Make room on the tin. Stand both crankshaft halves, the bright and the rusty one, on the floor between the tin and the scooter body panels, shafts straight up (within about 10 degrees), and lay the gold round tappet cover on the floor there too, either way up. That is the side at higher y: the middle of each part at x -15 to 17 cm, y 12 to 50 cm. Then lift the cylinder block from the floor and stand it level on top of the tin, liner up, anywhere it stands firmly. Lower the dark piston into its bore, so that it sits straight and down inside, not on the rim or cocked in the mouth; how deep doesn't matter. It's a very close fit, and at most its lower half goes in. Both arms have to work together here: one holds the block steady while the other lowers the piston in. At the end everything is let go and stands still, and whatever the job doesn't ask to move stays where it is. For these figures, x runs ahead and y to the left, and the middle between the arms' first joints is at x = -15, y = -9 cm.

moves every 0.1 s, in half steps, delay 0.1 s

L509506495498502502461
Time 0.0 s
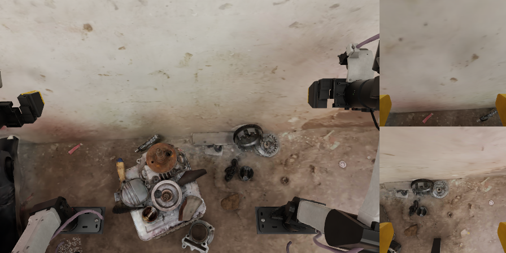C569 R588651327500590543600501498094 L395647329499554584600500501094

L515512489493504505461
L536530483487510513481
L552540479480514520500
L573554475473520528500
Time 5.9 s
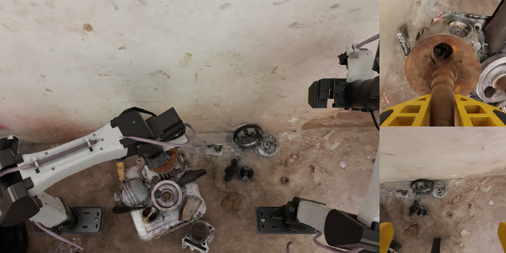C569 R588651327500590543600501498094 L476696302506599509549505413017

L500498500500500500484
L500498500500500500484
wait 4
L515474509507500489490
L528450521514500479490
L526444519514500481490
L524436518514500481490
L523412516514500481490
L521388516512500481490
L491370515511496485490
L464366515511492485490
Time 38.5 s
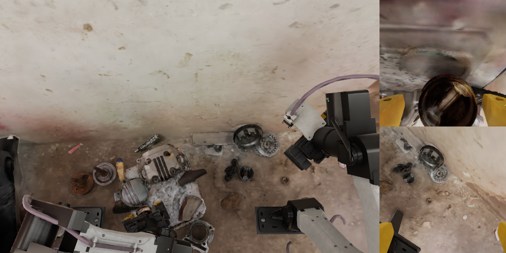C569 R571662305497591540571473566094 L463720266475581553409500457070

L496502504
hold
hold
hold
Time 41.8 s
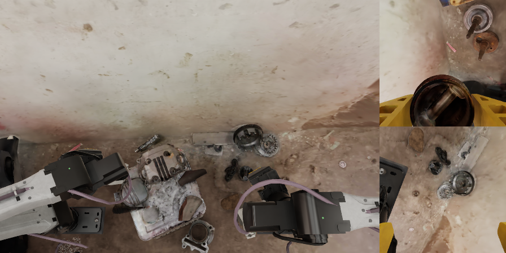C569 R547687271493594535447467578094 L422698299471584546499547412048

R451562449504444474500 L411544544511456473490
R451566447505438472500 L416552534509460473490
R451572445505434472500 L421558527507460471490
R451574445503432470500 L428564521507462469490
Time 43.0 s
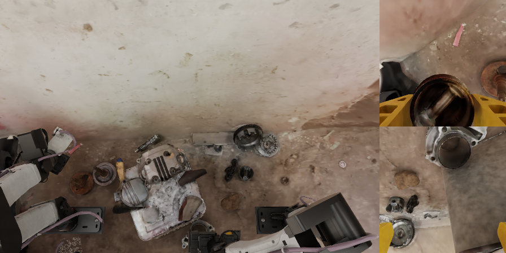C569 R514731248491594533401493491094 L378733313469586541584545468048

R469558513502462480500 L464586503518446458490
R469540511502472484500 L463584505520444458490
R470518503499482492500 L465586505520442458490
R472506499496490498500 L463584510522442460490
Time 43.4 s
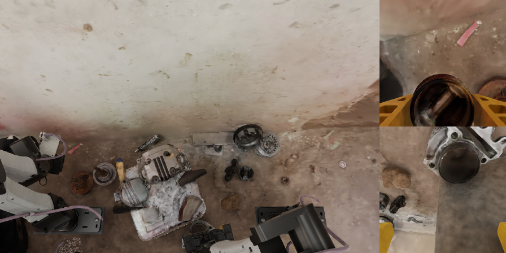C569 R511739250494594534403502476094 L370749311472589537595530499048

R480500498496496500500 L456580522526440464490
R484502498 L456578524528438464490
R484502498 L466580521527440466490
R484502498 L474578520527442466490
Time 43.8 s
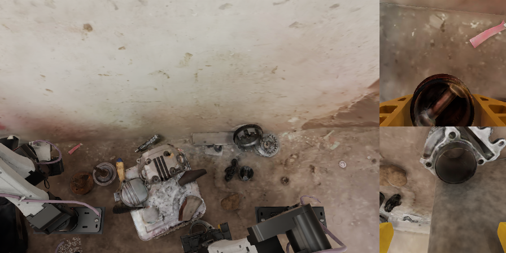C569 R510739250493594533403502474094 L363763311473589537593515532048

R488502499 L488578519521458474490
R494502497 L494576520516474481490
L498566522511488489490
L498556520509494493490
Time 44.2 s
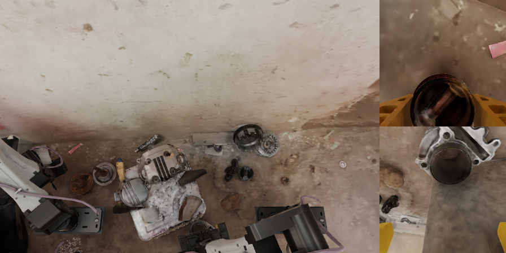C569 R509739249493595532403502474094 L361777311474589537587505548048

L491536527509496495490
L487524533508498497490
L489510531508498497490
L496506522507500495490
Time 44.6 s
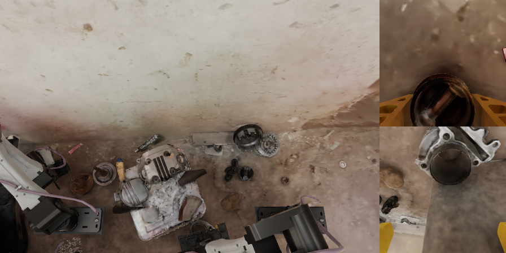C569 R508740249493595532403502474094 L359782314473588538587505550048

L503504514505500494490
L503502514507500495490
L503502514506500497490
L503502514506500497490
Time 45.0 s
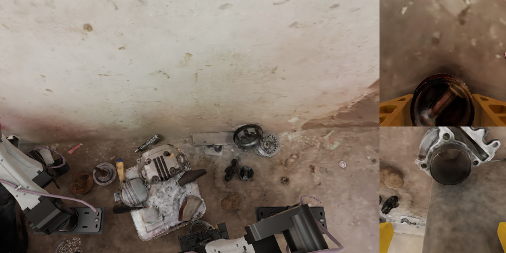C569 R508740249493595532403502474094 L360783314474589538587504550048

L501500512506500497490
L501498512
L501498508
L500498504
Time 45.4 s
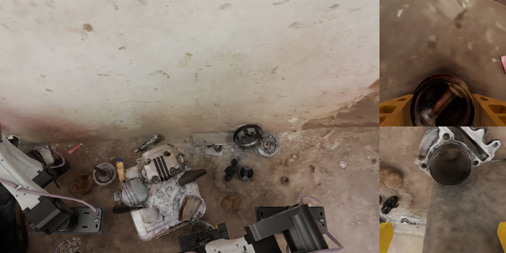C569 R508740249493595532403502474094 L360783315475588540587501550048

hold
hold
hold
R499498490 L496494504500500500528
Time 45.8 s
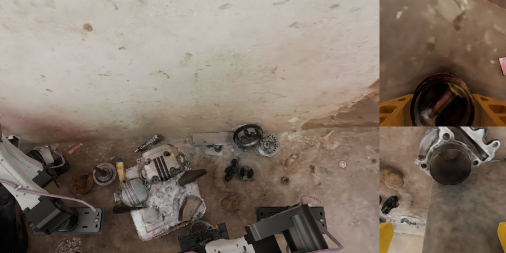C569 R508740249493595532403502474094 L360783315476588540587501550048

R498498478 L493488507498500500528
R505512464 L491470511500500502523
R514524455 L486450517
R519548474 L478422520505500507500
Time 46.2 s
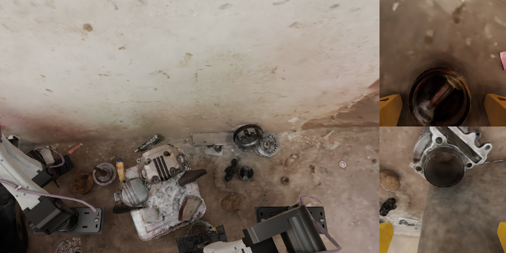C569 R508741246493595532403502474094 L360781316477589539587501550074

R512564497 L487412513
R512576517 L491402509
R525582529503498490500 L491394509
R529580535505498488500 L491390509
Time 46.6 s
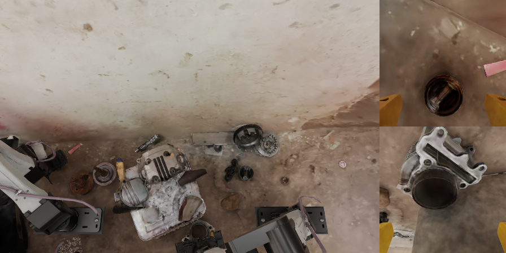C569 R505752245489595530403497475094 L359768316477589538586500550074

R529576535503496488500 L493392507504500504500
R527562529503496490500 L496406504504500504500
R526552525503496488500 L498418502504500504500
R520538518503496490500 L505442492
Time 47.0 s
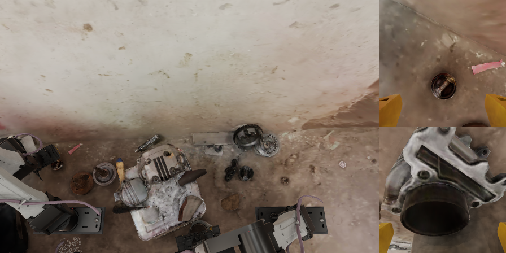C569 R505763249491595531403499476094 L358753317476589539586501550074

R507526511503496492500 L511460485
R500512504500496496500 L511478485
R498504500 L509486489
R506502503 L505490494
